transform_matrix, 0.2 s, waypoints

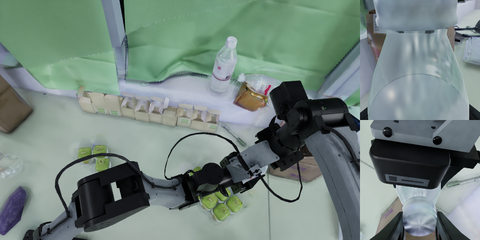R 291 -222 229, 8 3 -100, 78 62 8, 30. L 299 -224 136, 51 -86 -6, -86 -50 -9, 64. Camera 11 -3 814, 51 3 -86, 15 -99 5
right matrix: -0.624 0.777 0.081 0.291 0.780 0.625 0.026 -0.222 -0.030 0.079 -0.996 0.229; gripper: 0.030
left matrix: -0.045 -0.859 0.509 0.299 -0.093 -0.504 -0.859 -0.224 0.995 -0.086 -0.057 0.136; gripper: 0.064

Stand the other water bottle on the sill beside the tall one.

right matrix: -0.481 0.874 0.075 0.294 0.876 0.482 0.002 -0.223 -0.034 0.067 -0.997 0.219; gripper: 0.024
left matrix: -0.026 -0.859 0.512 0.299 -0.102 -0.507 -0.856 -0.224 0.994 -0.075 -0.074 0.134; gripper: 0.024
